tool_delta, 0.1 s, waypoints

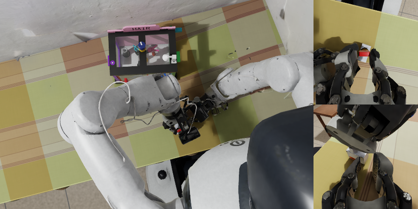R 87 1156 34, -78 26 -58, -60 0 80, 23. L 76 1119 0, 26 82 -50, -89 0 -46, 19. Camera 1185, -1 100 8, 100 1 0

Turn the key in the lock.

R501505505498500500499 L499499501500500500481
